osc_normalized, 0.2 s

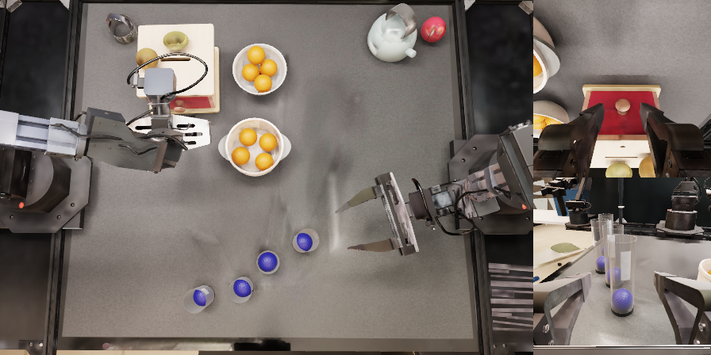R -99 -140 112, -28 96 -5, 96 28 0, 63. L 95 181 105, 47 3 -88, -5 100 0, 40. Camera -155 9 943, 18 0 -98, 0 -100 0

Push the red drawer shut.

done
